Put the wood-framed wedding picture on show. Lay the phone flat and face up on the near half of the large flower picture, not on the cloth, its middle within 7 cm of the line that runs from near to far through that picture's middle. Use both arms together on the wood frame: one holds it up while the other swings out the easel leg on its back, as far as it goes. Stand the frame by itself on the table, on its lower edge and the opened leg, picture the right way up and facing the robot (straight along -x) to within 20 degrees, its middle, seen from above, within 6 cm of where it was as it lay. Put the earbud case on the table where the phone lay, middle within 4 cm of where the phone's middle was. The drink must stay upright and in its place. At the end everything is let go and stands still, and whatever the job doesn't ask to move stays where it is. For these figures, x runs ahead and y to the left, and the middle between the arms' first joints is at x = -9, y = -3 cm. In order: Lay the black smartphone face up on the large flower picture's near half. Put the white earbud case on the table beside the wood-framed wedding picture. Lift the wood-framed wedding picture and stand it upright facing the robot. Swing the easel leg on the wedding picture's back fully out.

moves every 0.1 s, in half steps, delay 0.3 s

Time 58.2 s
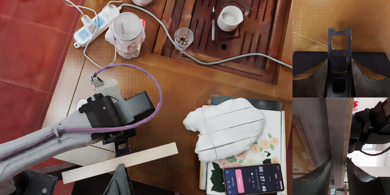C579 R486645243473502596498400501025 L481684262497599510596500528044

L496536508499502509500
L496536506499500509500
L495530504499500509500
L492522501501500508500
L482492516502500506500
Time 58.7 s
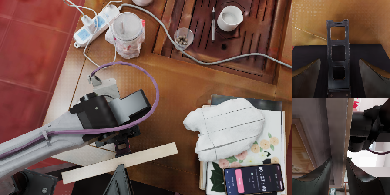C579 R486645243473502596498400501025 L483680262502600509596496527066

L475464534
R501488502 L453452537
R500476500 L446444535505502496500
R502466499 L436444522507504496500
R500456500 L423442511508504493500
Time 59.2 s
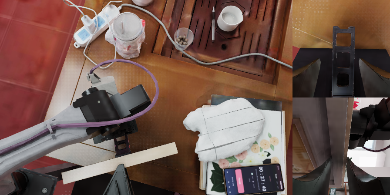C579 R486645243473502596498400501025 L479681264497600507596501528066

R498444501 L415452503507504496500
R494434500504498505490 L409460499506504498500
R492436501504498507490 L436472498504504499500
R494434519499506509490 L436472498504506499500
R493430536495514510490 L427472497
